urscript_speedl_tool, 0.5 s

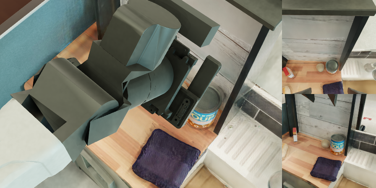R 42 532 278, 51 65 57, 75 -1 -66, 74. Camera 803, 0 89 45, 100 0 0

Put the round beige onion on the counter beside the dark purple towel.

speedl(in_tool([-0.032, -0.067, 0.071, -0.32, 0.07, 0.24]), a=5)
rq_move(0)
